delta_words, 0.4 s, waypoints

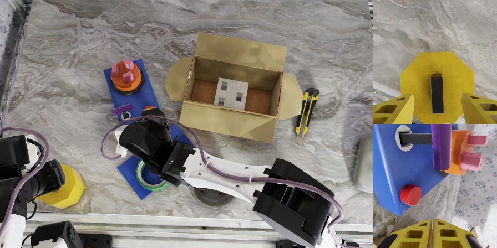R -108 822 332, -21 53 82, -13 -85 51, 0. L -352 802 168, -14 93 34, 93 0 37, 42. Camera 935, -2 94 35, 100 2 0

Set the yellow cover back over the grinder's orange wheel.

R right 0 tipaway 0 L down 43 near 4 ccw 2 close 1
